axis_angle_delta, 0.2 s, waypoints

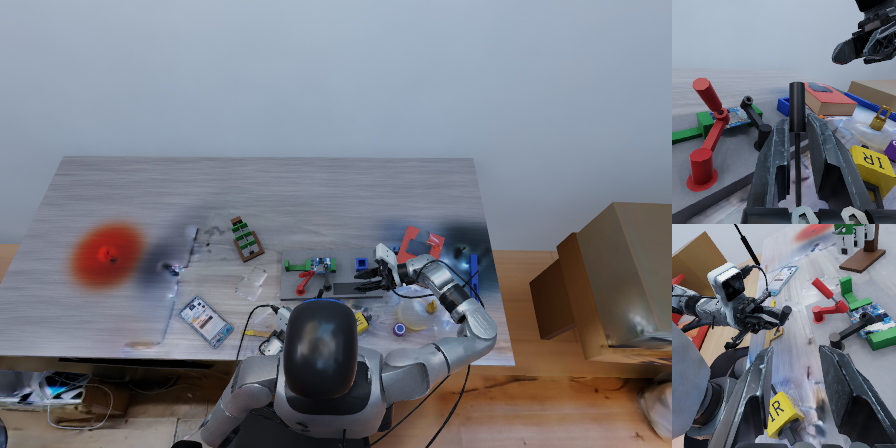R 243 -60 153, -8 94 -33, 91 -7 -41, 32. L 208 46 100, 78 -62 7, -63 -76 18, 11. Camera -99 -28 1049, 50 3 -87, 2 -100 -2

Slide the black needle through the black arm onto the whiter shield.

right position: 0.0 0.0 0.0; rotation: -0.25 -0.12 -0.96 0.4; gripper: 3.2
left position: 1.9 -4.8 1.7; rotation: 0.00 -0.64 -0.77 16.5; gripper: 0.0
